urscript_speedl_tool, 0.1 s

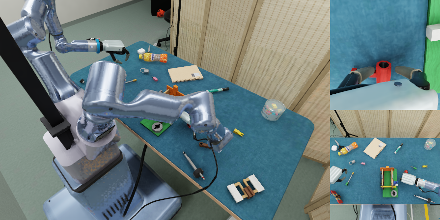R 124 758 605, 18 97 14, -61 0 79, 36, tips -6 68 134, -4 126 141, -12 86 85, -30 85 81, -49 91 78. L -233 595 921, 34 93 -11, 85 -26 46, 18, tips -8 73 133, -6 117 140, 5 86 86, 23 87 81, 41 93 79. Camera 780, 0 73 68, 100 0 0

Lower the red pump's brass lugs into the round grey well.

speedl(in_tool([0.004, 0.000, 0.007, 0.00, 0.00, 0.00]), a=5) # right
rq_move(149) # right
set_thumb([0.000, 0.000, 0.000]) # right
set_index([0.000, 0.000, 0.000]) # right
set_middle([0.000, 0.000, 0.000]) # right
set_ring([0.000, 0.000, 0.000]) # right
set_little([0.000, 0.000, 0.000]) # right
speedl(in_tool([0.000, 0.000, 0.000, 0.00, 0.00, 0.00]), a=5) # left
rq_move(197) # left
set_thumb([0.000, 0.000, 0.000]) # left
set_index([0.000, 0.009, 0.004]) # left
set_middle([0.000, 0.000, 0.000]) # left
set_ring([0.000, 0.000, 0.000]) # left
set_little([0.000, 0.000, 0.000]) # left
